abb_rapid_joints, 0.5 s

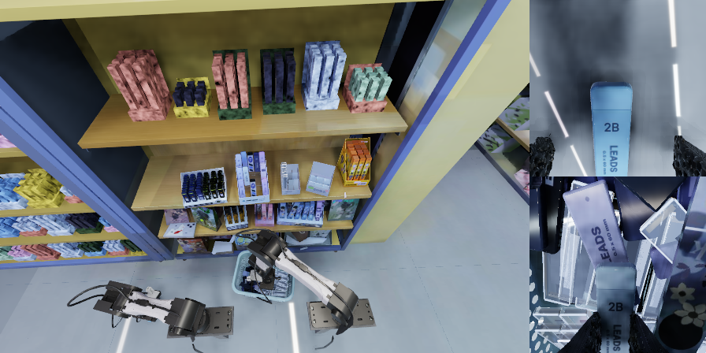R joints 48 185 91 -1 -5 -32, 195 5 56, -11 -1 -99, 98 -18 -11, 19. L joints 75 200 126 -16 -1 87, 99 604 14, -1 -1 -100, -22 -98 1, 74. Camera -103 1 1325, 63 -1 -78, -4 -100 -3
T_ROB_R: MoveAbsJ [48.0,185.1,91.2,-0.7,-5.2,-31.8], vmax, fine, tool0;
T_ROB_R: g_MoveTo 18.9;
T_ROB_L: MoveAbsJ [74.9,200.4,125.6,-15.7,-0.7,87.4], vmax, fine, tool0;
T_ROB_L: g_MoveTo 74.4;

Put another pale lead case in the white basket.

T_ROB_R: MoveAbsJ [47.9,185.1,90.9,0.4,-5.9,-31.5], vmax, fine, tool0;
T_ROB_R: g_MoveTo 0.4;
T_ROB_L: MoveAbsJ [74.8,200.1,126.3,-16.2,-0.7,87.7], vmax, fine, tool0;
T_ROB_L: g_MoveTo 74.8;
